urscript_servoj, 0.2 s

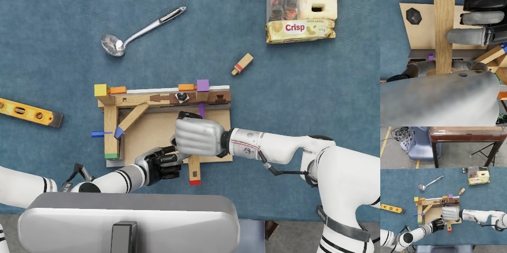R joints 84 -69 -26 -91 -99 65 -23, 361 -47 183, 29 9 -95, -10 99 6, 26, tips 4 98 117, -9 122 147, -17 78 93, -35 75 87, -51 83 81. L joints -74 -79 -11 -115 -10 32 -54, 315 -41 161, 40 -91 6, 29 6 -96, 25, tips -2 90 119, 19 114 149, 18 81 75, 34 84 74, 51 87 68. Camera 226 -42 1136, 15 0 -99, 0 -100 0
servoj([1.4653, -1.2105, -0.4484, -1.5877, -1.7202, 1.1312, -0.4026]) # right
rq_move(192) # right
set_thumb([0.004, 0.098, 0.117]) # right
set_index([-0.009, 0.122, 0.147]) # right
set_middle([-0.017, 0.078, 0.093]) # right
set_ring([-0.035, 0.075, 0.087]) # right
set_little([-0.051, 0.083, 0.081]) # right
servoj([-1.2932, -1.3815, -0.1930, -2.0059, -0.1752, 0.5602, -0.9389]) # left
rq_move(193) # left
set_thumb([-0.002, 0.090, 0.119]) # left
set_index([0.019, 0.114, 0.149]) # left
set_middle([0.018, 0.081, 0.075]) # left
set_ring([0.034, 0.084, 0.074]) # left
set_little([0.051, 0.087, 0.068]) # left

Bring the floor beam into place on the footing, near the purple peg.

servoj([1.4653, -1.2105, -0.4484, -1.5878, -1.7202, 1.1324, -0.4019]) # right
rq_move(157) # right
set_thumb([0.004, 0.098, 0.118]) # right
set_index([-0.009, 0.124, 0.147]) # right
rq_move(255) # left
set_thumb([-0.002, 0.089, 0.120]) # left
set_index([0.019, 0.115, 0.149]) # left
set_middle([0.018, 0.080, 0.075]) # left
set_ring([0.034, 0.084, 0.073]) # left
